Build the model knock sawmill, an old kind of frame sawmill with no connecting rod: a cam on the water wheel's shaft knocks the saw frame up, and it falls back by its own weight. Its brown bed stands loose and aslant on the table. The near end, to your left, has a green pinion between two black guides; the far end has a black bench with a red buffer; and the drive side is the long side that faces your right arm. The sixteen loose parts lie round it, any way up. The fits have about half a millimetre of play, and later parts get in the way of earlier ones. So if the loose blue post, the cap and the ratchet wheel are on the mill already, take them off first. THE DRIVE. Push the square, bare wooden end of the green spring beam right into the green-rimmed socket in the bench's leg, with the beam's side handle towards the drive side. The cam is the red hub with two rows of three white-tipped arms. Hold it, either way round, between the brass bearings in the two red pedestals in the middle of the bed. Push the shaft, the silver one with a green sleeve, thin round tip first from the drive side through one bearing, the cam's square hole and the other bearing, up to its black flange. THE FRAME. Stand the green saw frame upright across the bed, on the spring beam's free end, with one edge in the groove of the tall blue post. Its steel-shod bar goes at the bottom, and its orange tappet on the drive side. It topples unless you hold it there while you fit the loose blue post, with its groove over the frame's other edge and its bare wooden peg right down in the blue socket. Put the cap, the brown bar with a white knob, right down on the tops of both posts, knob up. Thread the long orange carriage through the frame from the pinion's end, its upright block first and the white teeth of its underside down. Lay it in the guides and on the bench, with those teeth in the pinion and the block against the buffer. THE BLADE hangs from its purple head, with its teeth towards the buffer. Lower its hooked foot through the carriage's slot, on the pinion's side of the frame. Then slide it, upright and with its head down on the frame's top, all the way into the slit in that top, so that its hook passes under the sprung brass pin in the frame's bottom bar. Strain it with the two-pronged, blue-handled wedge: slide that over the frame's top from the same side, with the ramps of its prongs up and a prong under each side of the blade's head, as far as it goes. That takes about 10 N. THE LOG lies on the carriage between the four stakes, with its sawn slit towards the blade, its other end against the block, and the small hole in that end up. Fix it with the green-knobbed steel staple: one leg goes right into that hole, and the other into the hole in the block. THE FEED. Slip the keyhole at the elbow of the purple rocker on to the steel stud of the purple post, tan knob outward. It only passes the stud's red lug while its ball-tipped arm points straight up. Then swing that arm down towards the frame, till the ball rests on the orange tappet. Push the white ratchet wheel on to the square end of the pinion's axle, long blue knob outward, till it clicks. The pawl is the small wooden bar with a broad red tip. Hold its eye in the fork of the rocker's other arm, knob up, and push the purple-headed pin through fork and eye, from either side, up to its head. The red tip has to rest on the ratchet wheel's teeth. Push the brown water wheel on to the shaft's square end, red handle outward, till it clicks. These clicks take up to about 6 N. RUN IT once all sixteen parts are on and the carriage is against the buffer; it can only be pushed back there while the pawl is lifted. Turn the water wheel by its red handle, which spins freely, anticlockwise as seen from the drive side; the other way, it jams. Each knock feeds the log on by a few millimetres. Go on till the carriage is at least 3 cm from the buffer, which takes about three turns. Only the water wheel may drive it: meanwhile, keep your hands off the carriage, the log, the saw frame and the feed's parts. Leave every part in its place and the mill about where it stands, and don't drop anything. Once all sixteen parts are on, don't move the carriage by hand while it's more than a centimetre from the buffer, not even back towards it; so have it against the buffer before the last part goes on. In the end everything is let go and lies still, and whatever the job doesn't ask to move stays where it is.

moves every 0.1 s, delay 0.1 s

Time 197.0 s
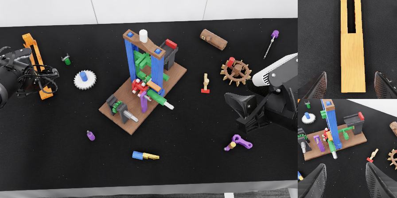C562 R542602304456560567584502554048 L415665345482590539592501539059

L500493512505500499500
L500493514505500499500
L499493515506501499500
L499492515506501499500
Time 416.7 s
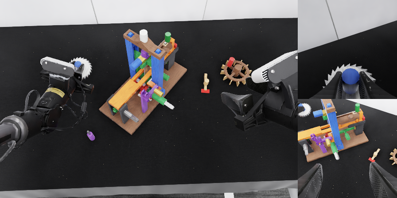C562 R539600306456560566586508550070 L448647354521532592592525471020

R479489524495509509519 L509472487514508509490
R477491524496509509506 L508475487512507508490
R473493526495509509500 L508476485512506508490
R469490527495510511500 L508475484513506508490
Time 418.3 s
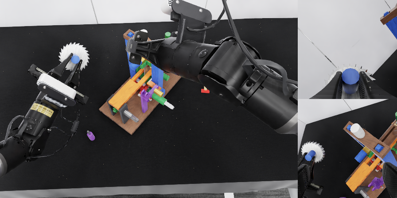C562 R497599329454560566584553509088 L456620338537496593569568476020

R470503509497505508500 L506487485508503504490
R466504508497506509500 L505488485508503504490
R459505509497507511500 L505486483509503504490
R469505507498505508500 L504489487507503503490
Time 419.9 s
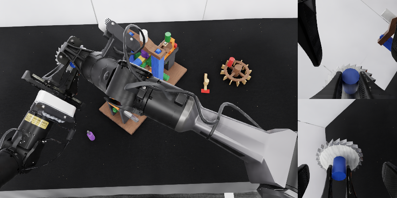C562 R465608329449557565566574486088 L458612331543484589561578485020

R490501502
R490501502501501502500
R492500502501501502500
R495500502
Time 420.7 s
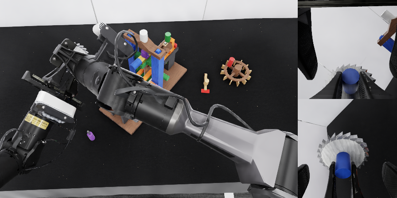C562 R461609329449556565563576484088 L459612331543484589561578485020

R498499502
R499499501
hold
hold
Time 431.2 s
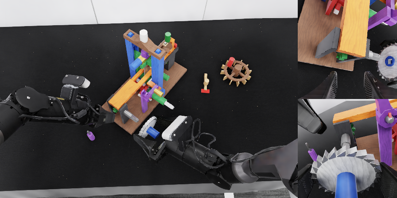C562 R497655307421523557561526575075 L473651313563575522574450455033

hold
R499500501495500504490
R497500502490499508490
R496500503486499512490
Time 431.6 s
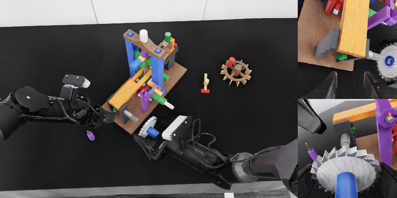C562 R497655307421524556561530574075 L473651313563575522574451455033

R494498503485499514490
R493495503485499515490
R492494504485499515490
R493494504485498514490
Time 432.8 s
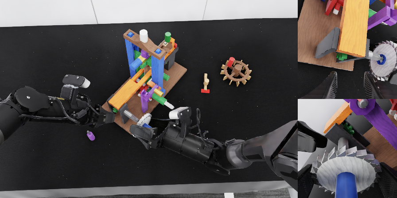C562 R493655310414519547545572553075 L473651313563575522574451455033

R497497502
R498497502
R498497502
R498497502
R498498501
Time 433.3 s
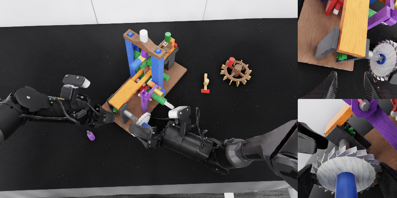C562 R493655310414518547544572554075 L473651313563575522574451455033

R499498501
hold
hold
hold
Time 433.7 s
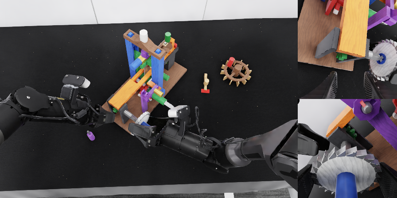C562 R492655311413517547544572554075 L473651313563575522574451455033

hold
R500500501501501500490
R499500502501502501490
R498500503
R497499504
R494498504
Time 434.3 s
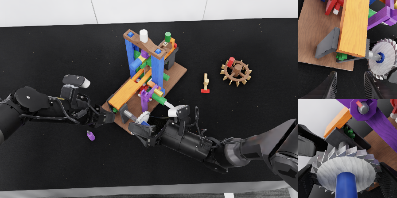C562 R492655312414517548544572553075 L473651313563575522574451455033

R493498504
R495499504
R495500504
R494500506
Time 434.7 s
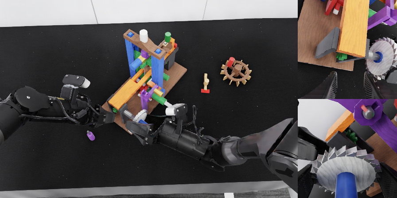C562 R491654312414516548543572554075 L473651313563575522574451455033

R494500505
R494500505
R493500506
R494499505
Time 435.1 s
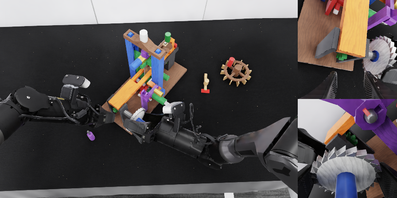C562 R489654314414516548544572554075 L473651313563575522574451455033

R495498505501501501490
R496496505
R497495505
R497496504
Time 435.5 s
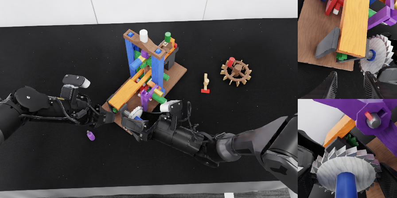C562 R488654315414516548544572554075 L473651313563575522574451455033

R497496503
R497496503
R497496504
R497496504
R497496504
R497496504
R497496504
R498498501500500501524
R500501499500500500524 L499500501
R506500495500500500519
R513500490
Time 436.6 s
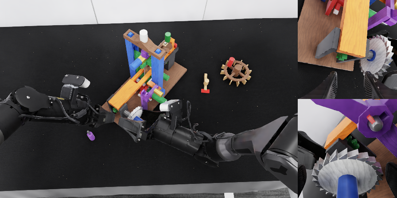C562 R488654315414516548543572555098 L473651313563575522574451455033

R524497485 L498499495499501504506
R531493482 L496498490499501507506
R534484489505503495500 L492499486497500512500
R535477497509505490500 L489500482497500514500
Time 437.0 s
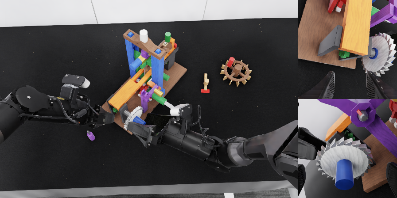C562 R496652311414517549545571554098 L472652312558579520577454455039

R525483501508505490500 L491500486498500511500
R525486505507506488500 L488502488499499513500
R527484508507508485500 L485503488500498515500
R525486508506507487500 L486501490500497513500
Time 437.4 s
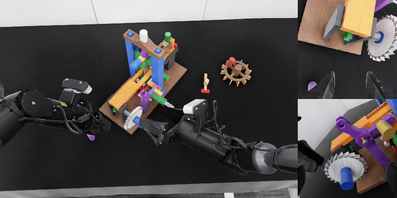C562 R504643313419519556555559559098 L468653307546587517583465457039

R526484511506508487500 L485501493501496513500
R527479514506510487500 L484502495501495514500
R525477513506509487500 L485501496502495513500
R527476512505510487500 L484500497502495512500
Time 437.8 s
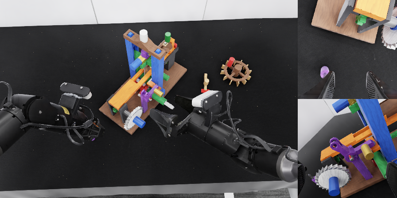C562 R511637316427524564566548558098 L464654304533593517589476461039

R528474511504510487500 L484499497503495512500
R530472510503510487500 L484499497504495512500
R521482506501507491500 L488498498503496509500
R521482501500506491500 L490501499503497507500
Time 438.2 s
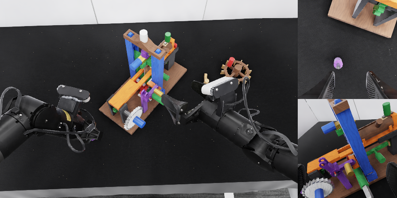C562 R520627321438529573578534553098 L459654303518596520593490466039

R524477498499505490500 L491505499503497507500
R528471497499506489500 L490508499503497508500
R530471493498505488500 L492511501502497506500
R530473489497504487500 L496514503502499503500
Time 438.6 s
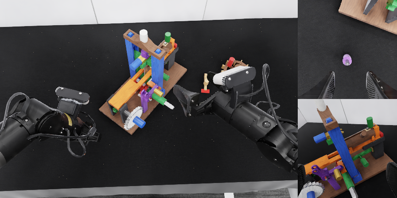C562 R527617321447535577584525547098 L456656303510597522595497469039

R531474485496504487500 L500516505
R522483488497503491500 L501513504
R519486483495500490500 L501507503
R517487480495498489500 L500503503
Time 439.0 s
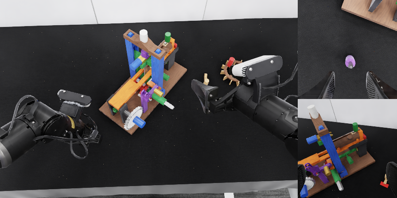C562 R535609317454542578588516544098 L456660303510597522595497469039

R516486477494496488500 L499502502
R512490479495497491500 L499502502
R508494481495496492500 L500502502
R506496483495496493500 L500502501
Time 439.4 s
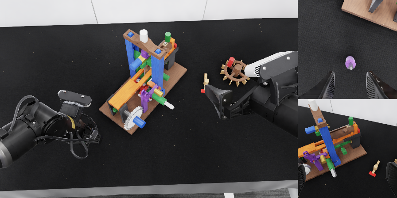C562 R540604312456550575589509546098 L456660303510597522595498468039

R504496485496495494500
R502497486496495495500
R502498488497496496500
R502499489497497497500
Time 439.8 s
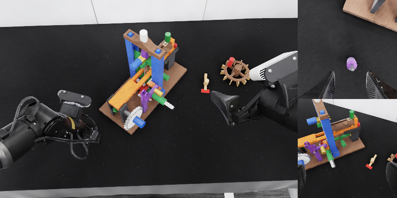C562 R541603308457556571587504550098 L456660304510597523595498469039

R501499489497497497500
R501498489496496496500
R500498490497496497500
R499500492498497498500
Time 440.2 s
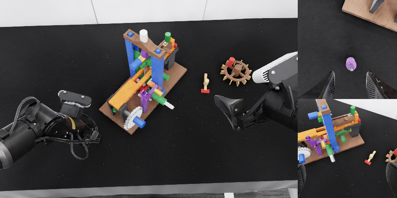C562 R542601305457559569586502552098 L456660304510597523595498468039

R499502495
R499502496
R499501497
R499501497
R499501497
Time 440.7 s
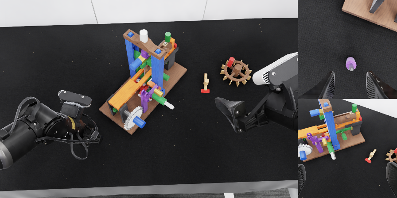C562 R542602305458560568585501552098 L456660304510597523595498468039

R499500498
hold
hold
hold
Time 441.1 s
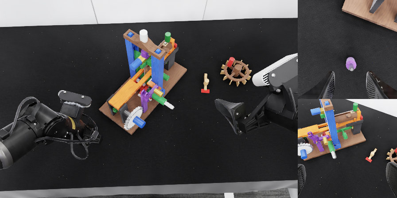C562 R542602304457560568585501553098 L456660304510597523595498468039

hold
L501507503
L502513505
L502516506
L501510504
L500508504
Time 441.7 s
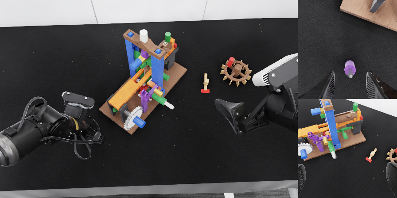C562 R542602304457560568585501553098 L457665305510597523595498468039

L499508504
L499509504
L499509504
L499506503
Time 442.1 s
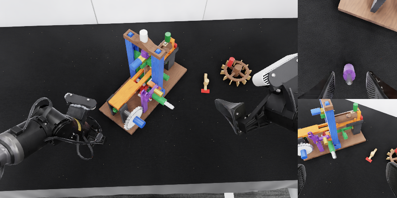C562 R542602304457560568585501553098 L457668305510597523594498467039

L499506503
L499506504
L498505503
L498503502
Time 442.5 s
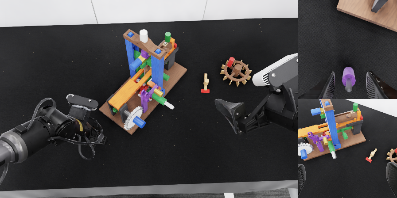C562 R542602304457560568585501553098 L458670306510597523594498467039

L498501502
L498500501
L498500502
L498500502
L498500501
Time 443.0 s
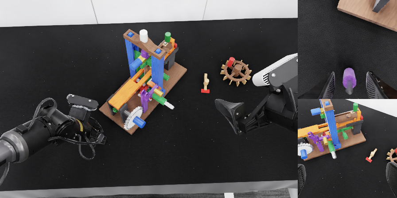C562 R542602304457560568585501553098 L457670306510597523595498468039

hold
hold
L500500500500501500461
L500500500500501500461
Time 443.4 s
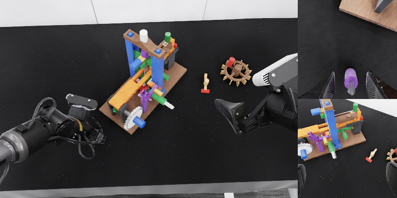C562 R542602304457560568585501553098 L457670306510597523595498468023

L500500500500501500477
L500500500500500500486
L500500500500500500486
L500500500500500500486
R495502499500496499460 L499495500
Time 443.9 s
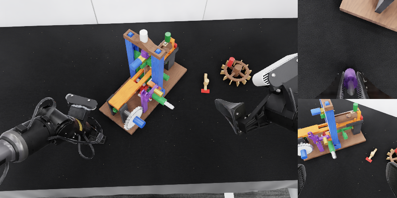C562 R542602304457560568585501553098 L457670306510597523595498468014

R491504498501493498460 L498490500
R484506496502488497460 L499481500
R481508496503485496466 L501473500500499499490
R476509495505481496479 L508470499501497493490
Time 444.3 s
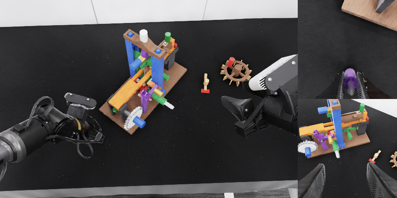C562 R539602302451560564579499561036 L456666307509597523595499468014

R473509495506479496493 L514471497501496488490
R471510495507478496500 L522471496500495483490
R470510496507478497500 L527470496500494480490
R471509496509478498500 L531467496500494478490
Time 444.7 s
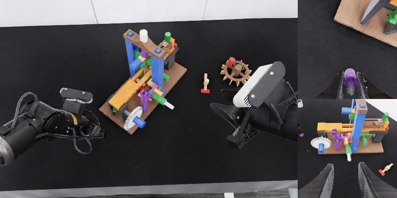C562 R531604299439558554561491578029 L462658306523594525595484473014

R471507497510479499500 L534465496499495477490
R480505499507486499500 L525472499500497484490
R481505500508487500500 L525472499500498485490
R480505500510485500500 L526470499500498484490
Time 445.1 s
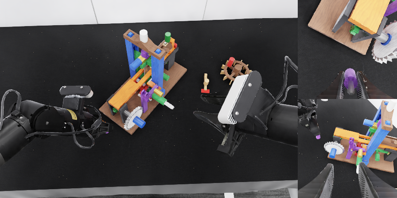C562 R523605297429553546545483588029 L471651305539589526592466478014

R481503498513483500500 L529467498499498482490
R485500497515483501500 L529466497499499481490
R485501502513488502500 L530463497499499480490
R482505508511491502500 L532460497499500480490
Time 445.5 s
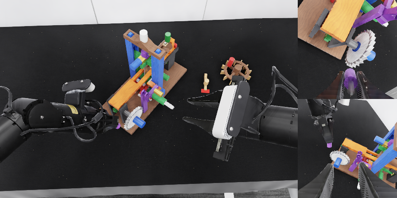C562 R518605294420546538526469591029 L480643305554580526584449481014

R481509512506496501500 L532456497499500479490
R481513513 L532455496499501479490
R485512511 L526462494499502482490
R492510508 L524462493499502483490
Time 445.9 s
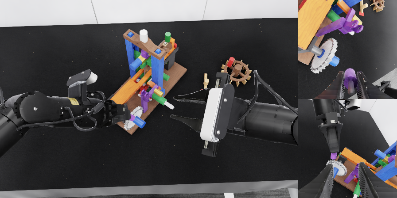C562 R511607297418543537522465591029 L489631306569567526572432483014

R497509505 L523463493499503484490
R499505503 L521464493499503485490
R500505503 L519467492499503487490
R500505503 L516472491499503489490
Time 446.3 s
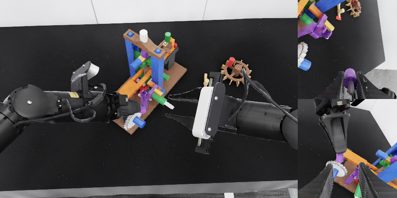C562 R511608298418543537522465591029 L495622306579556526561422484014

R500505503 L513476492500504490490
R500505502 L511479492500504492490
R500503501 L509481493500503493490
L508483494500503494490
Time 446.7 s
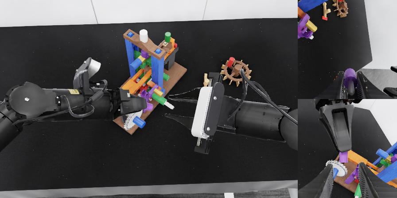C562 R511609298418544537523465591029 L498618305583550525554417484014

L508484493501503494490
L508483493501503494490
L508483493500503494490
L507485494500503495490
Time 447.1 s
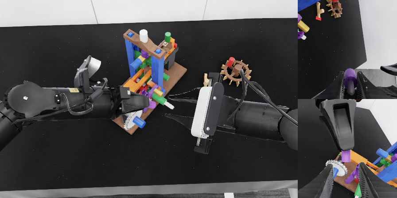C562 R511609298418544537523465591029 L499615305585546524551415485014

L506487494501503497490
L505490494501503498490
L504492494501503498490
L504493494500503498490
